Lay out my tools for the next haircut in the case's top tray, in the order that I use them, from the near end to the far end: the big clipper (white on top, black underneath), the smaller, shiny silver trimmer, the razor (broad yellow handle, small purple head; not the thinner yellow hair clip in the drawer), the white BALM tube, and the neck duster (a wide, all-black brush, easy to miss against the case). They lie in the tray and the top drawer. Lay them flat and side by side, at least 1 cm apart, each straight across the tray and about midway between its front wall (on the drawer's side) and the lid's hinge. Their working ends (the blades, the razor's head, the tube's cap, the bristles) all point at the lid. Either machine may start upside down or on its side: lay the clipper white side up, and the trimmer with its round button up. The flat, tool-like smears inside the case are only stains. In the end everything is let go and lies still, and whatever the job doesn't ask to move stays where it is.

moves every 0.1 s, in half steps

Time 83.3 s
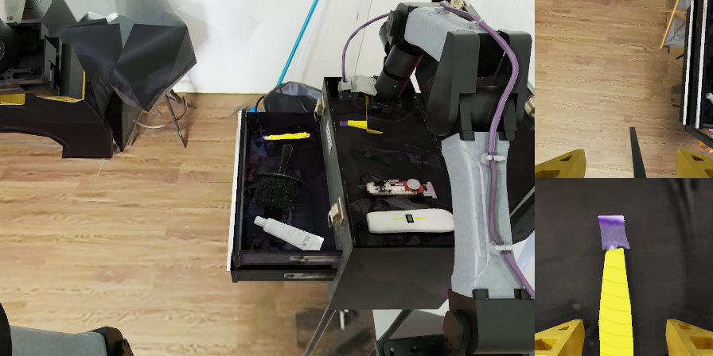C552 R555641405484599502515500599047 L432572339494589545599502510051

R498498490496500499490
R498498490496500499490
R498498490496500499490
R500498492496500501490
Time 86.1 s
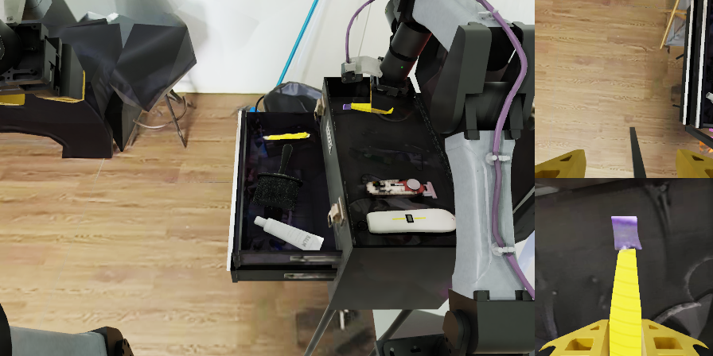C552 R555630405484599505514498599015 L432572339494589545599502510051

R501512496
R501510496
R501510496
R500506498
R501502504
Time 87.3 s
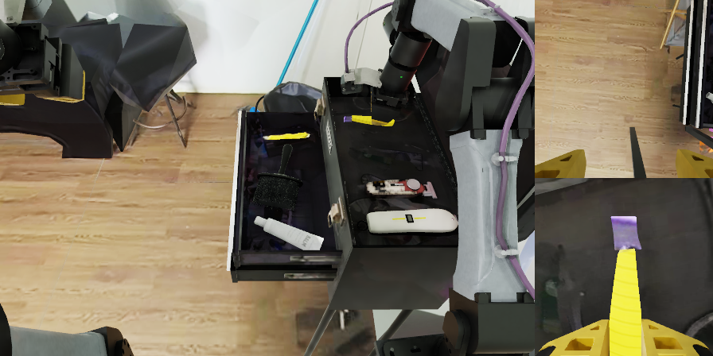C552 R555632396487599496519506598015 L432572339494589545599502510051

R502468454506526470500
R505468464510526469500
R509480486509564474500
R515494501506600480500
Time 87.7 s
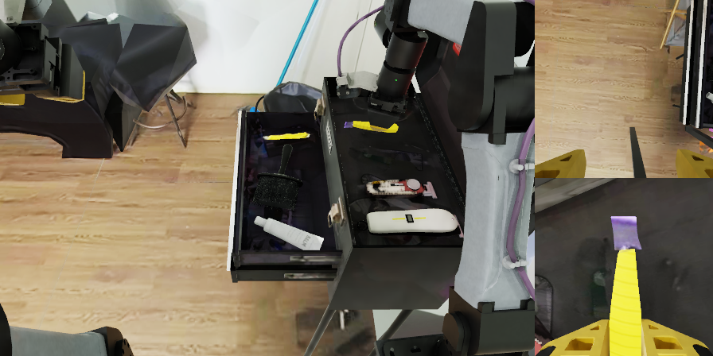C552 R553628388495600496531505595015 L432572339494589545599502510051

R516498515505628485500
R514500515503642487500
R513500512504650489500
R513500512504654489500
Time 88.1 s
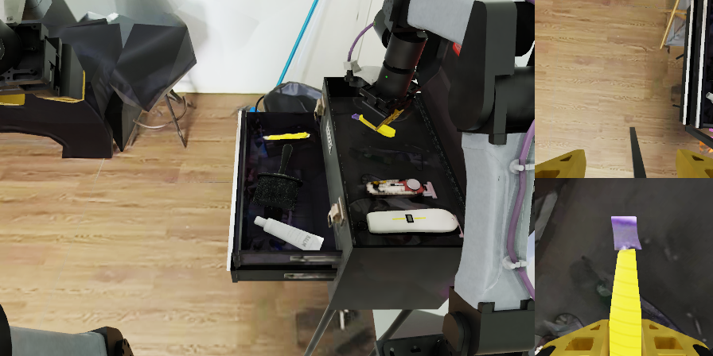C552 R553628388497600496586504551015 L432572339494589545599502510051

R511500512504656489500
R511498512504656489500
R511498512504656491500
R511498512504656491500
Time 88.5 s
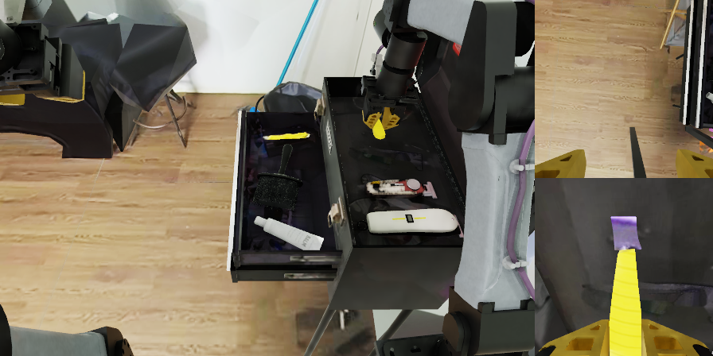C552 R554628388497600495598502481015 L432572339494589545599502510051

R511498512504656491500
R511498514504656491500
R511498514504658491500
R513496512504658491500
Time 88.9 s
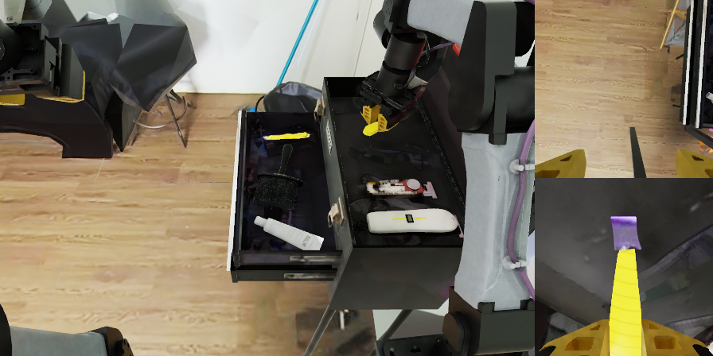C552 R554628388496600494560498420015 L432572339494589545599502510051

R517496482506624482500
R520496453509592474500
R526498431511564467500
R523496438517548464500
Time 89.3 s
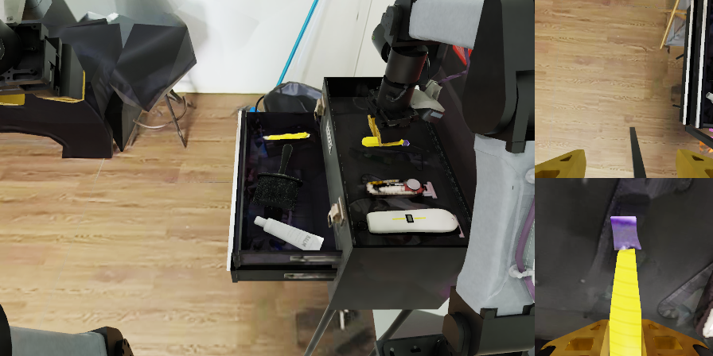C552 R554629377501600491519491402015 L432572339494589545599502510051

R523498464518536468500
R524518487516526472500
R525534501515520474500
R522540499511514477500
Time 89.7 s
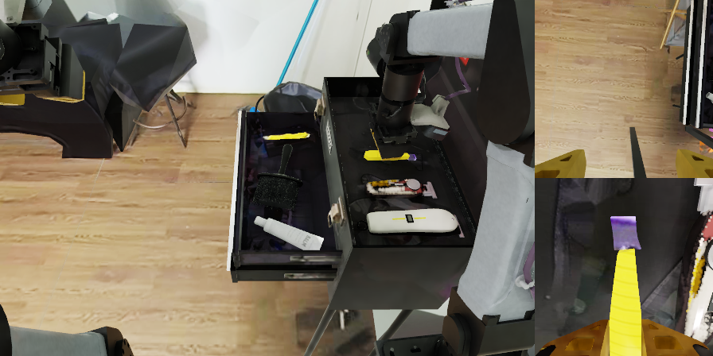C552 R555632371508599493506492400015 L432572339494589545599502510051

R519528504512510481500
R517522513513506483500
R516518515511504485500
R516518515511502485500
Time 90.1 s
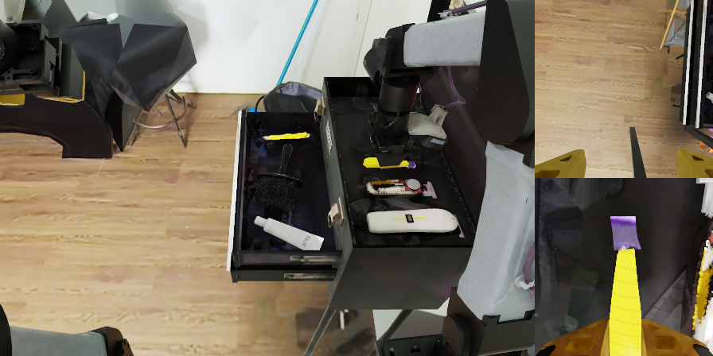C552 R556636370510599494503494400015 L432572339494589545599502510051

R515520511509502486500
R514518509507502486500
R514518509505500487500
R514522509505500487500
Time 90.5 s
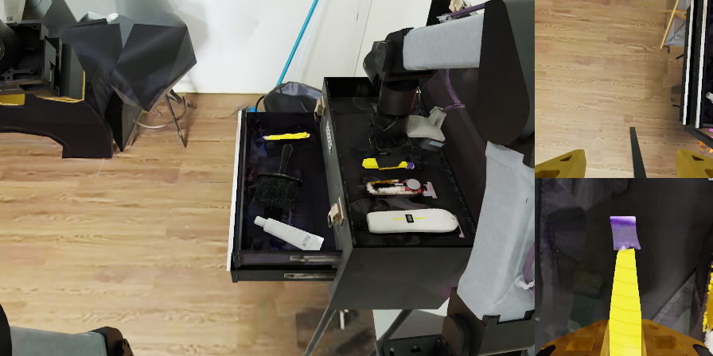C552 R556637371510599496502496400015 L432572339494589545599502510051

R515524505503500487500
R515524503503500485500
R515520503501500485500
R515518503501500485500
